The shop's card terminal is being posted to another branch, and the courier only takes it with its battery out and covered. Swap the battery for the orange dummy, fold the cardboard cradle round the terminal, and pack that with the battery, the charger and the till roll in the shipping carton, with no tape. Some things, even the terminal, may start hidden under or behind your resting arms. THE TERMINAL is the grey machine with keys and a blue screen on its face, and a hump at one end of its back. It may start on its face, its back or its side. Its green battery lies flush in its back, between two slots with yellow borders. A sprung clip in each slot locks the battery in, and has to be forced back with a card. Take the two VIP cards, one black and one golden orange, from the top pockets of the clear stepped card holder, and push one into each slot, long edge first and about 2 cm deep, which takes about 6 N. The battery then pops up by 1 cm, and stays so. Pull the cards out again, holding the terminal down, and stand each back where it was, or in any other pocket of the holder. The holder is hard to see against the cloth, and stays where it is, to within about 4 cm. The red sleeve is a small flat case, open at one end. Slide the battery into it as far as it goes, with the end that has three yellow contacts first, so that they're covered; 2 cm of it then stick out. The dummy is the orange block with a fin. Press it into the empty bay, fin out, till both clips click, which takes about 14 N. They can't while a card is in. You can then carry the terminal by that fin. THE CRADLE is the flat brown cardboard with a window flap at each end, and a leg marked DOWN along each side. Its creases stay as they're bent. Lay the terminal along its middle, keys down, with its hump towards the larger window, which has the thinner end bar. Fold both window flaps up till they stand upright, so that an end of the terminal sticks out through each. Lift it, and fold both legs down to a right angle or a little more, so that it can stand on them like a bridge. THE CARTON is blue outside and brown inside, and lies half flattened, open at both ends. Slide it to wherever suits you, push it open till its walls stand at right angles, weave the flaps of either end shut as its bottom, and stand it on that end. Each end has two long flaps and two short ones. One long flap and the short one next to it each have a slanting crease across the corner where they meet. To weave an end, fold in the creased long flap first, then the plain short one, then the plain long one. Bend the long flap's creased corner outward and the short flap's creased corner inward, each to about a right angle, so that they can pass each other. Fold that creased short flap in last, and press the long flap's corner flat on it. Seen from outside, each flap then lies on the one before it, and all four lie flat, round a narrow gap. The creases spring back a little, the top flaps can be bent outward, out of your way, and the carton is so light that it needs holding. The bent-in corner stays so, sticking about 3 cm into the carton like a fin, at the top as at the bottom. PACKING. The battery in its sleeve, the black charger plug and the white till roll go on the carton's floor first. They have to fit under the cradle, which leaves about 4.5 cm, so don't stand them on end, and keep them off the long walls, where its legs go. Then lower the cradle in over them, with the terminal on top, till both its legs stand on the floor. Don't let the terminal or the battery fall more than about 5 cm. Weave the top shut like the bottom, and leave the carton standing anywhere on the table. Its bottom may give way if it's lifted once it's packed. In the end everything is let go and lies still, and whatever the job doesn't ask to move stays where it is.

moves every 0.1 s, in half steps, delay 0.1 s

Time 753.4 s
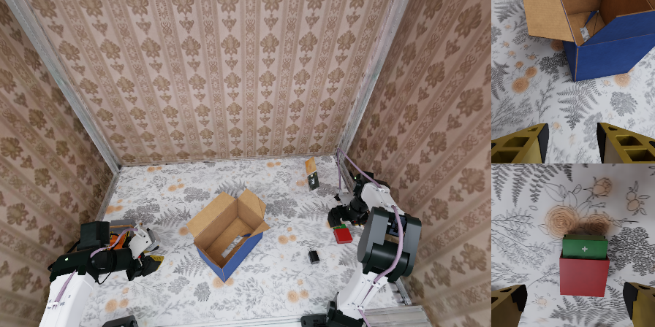C547 R592704356495600505599504510078 L431676319559570541558498418040

R517524483489506488500 L500500494
R517524483491506488500 L500500494
R516524485491504490500 L502502494
R516522485491504490500 L502500494
R516522485491504488500 L502500494
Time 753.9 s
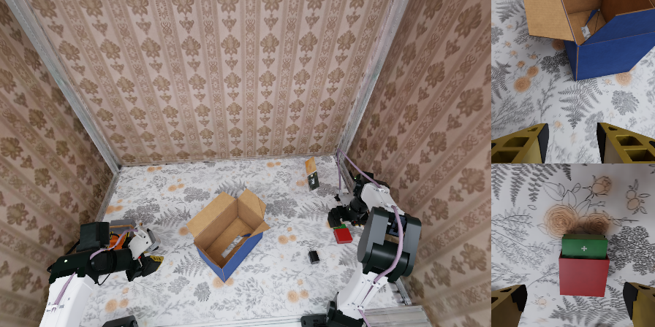C547 R592704356495600504599504510078 L431676319558570541558500419040

R516522485491504488500 L502500494
R516522485491504488500 L502500494
R516522485491504488500 L502500494
R516522485491504488500 L502500494
R515518488491504490500 L501500496
R511512493494504494500 L499500496
R508506496498502495500 L499502496
R504502499 L499502496
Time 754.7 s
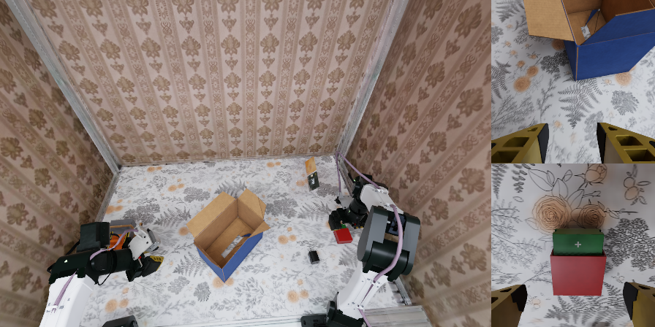C547 R594707354499600501600501508078 L431676319558570541558500419040

R503502499 L499502496
L499500496
L499500496
hold
hold
R501508496
